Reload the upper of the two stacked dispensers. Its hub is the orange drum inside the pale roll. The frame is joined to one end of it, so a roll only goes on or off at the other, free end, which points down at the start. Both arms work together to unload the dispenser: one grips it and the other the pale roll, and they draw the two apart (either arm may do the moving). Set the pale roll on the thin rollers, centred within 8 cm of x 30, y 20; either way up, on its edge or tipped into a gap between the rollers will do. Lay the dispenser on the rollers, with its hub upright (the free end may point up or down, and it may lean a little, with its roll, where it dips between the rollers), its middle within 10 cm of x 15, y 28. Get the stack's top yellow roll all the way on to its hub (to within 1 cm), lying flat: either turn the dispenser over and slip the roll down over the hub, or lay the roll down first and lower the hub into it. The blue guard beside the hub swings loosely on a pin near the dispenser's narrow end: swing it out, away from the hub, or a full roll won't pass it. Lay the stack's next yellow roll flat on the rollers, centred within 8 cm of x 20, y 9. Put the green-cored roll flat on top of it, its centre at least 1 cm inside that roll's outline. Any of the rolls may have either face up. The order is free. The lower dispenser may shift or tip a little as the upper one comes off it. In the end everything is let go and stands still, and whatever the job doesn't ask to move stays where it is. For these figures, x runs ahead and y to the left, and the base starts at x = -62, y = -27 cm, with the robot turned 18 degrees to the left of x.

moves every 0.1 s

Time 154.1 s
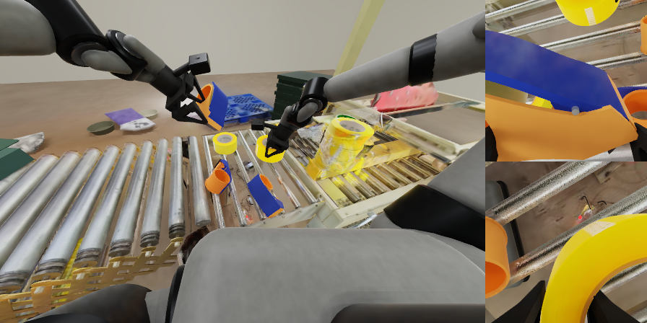C544 R525591352467594506522501598027e586499290 L472546350555576534518529406082e424496245

R493519500e504519512 L491496510502500498490
R492515503e507522510 L493495510503501498490
R496517503 L493495510503501498490
R499517501 L493497508
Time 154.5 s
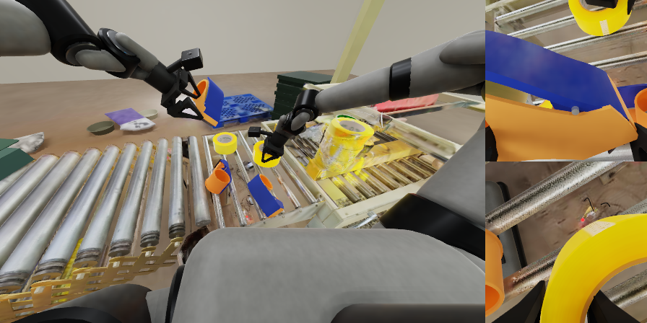C544 R523597352466594506522502598027e587506293 L469544353557574536518532407082e424497247

R497511502 L495498507501501499490
R497509502501499500490e507518505 L497497506
R497508501e510521504 L499498505501501499490
R499507500 L499498504
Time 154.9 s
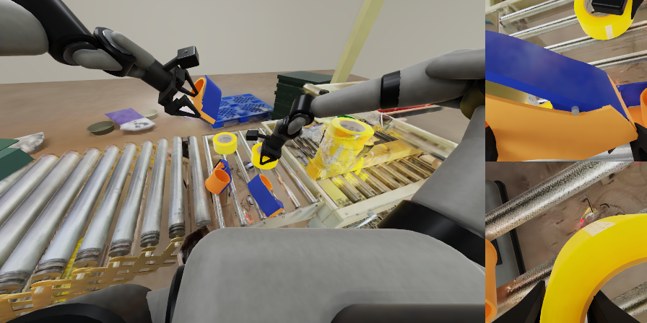C544 R522601352466594506520501598027e589511295 L467544355558573537518533407082e423497248

R501507500 L499498504501501499490
R498503503 L500498504
R498504503 L499499505501501499490
R498505501e503511503 L500499504
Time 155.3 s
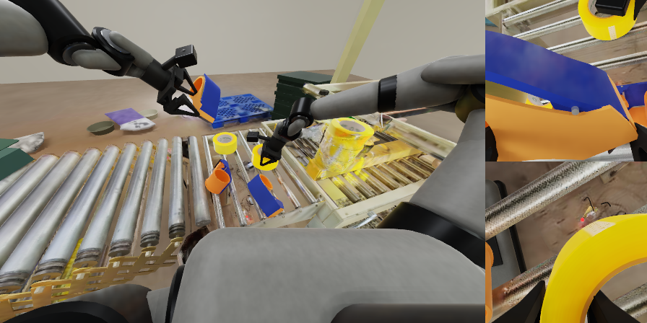C544 R522602353467594506521501598027e589512296 L466543356559572537517534408082e423497248

R498504500e504510502 L500499503
R499502500 L501499502
R501500502 L502499502
R500499502 L502499502
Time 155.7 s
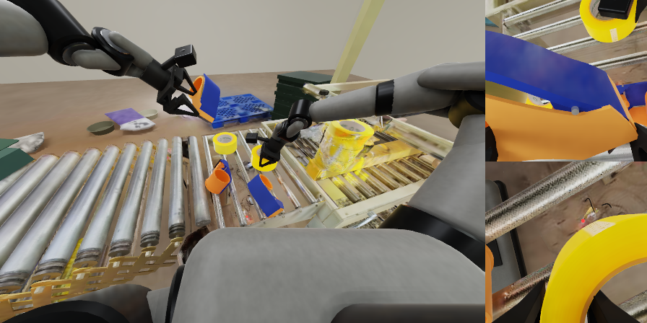C544 R521603352466594506520501598027e590514296 L466543356559572537517534407082e423497248

L501499502
hold
hold
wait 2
R501505500
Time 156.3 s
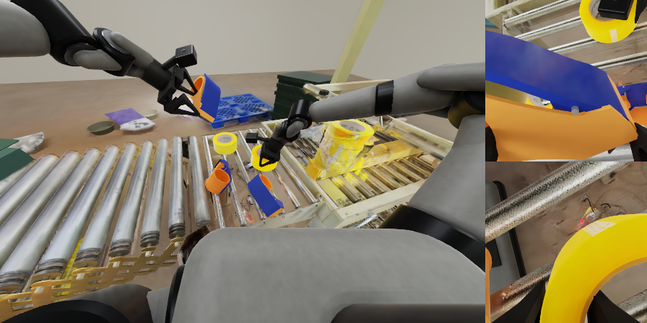C544 R521603353466594506521501598027e590515296 L466543356559572537517534407082e423497249

R502510500
R502508500499500500524
R501504500499500500524
R500501500500500500521
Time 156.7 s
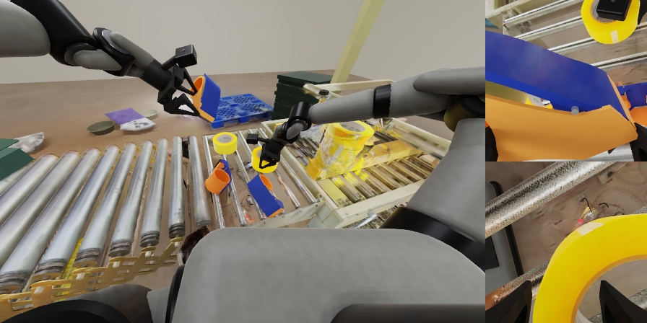C544 R522605354466594507522500598046e590516297 L466543356559572537517534407082e423497249

R500503497499499500505
R500503496
R500503496
R500502497
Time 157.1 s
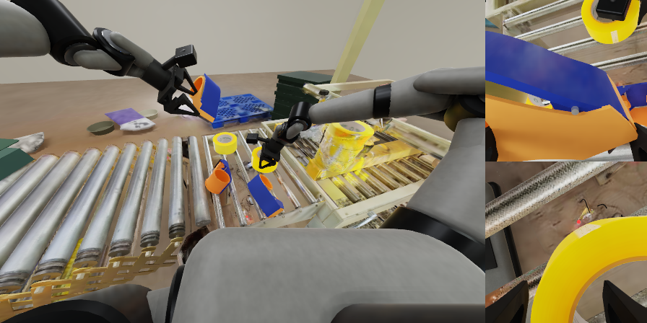C544 R522605354466594508521500598050e590515296 L466543356559572537517534407082e423497249

R508481496
R516460495
R525446505500509499478
R531447510500517499478
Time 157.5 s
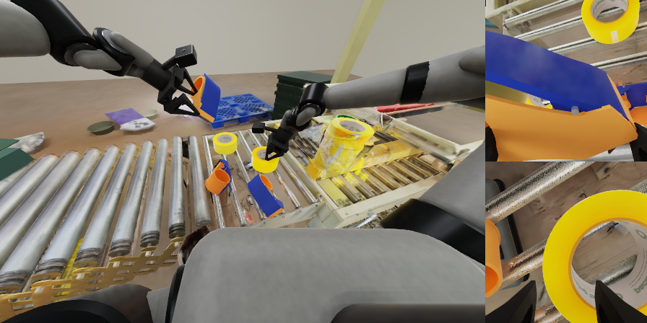C544 R528591353467594508527501596033e594509290 L466543356559572537517534407082e423497249

R531452508498520499489
R532453510498520499500
R531451511499519499500
R531452510499519499500
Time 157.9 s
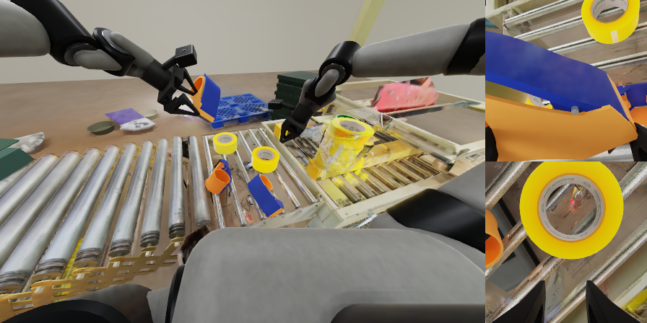C544 R540572356472595513551503586027e596502284 L466543356559572537517534407082e423497249

R530452509498520499500
R531453509498520498500
R534457508499519498500
R534462506499519498500
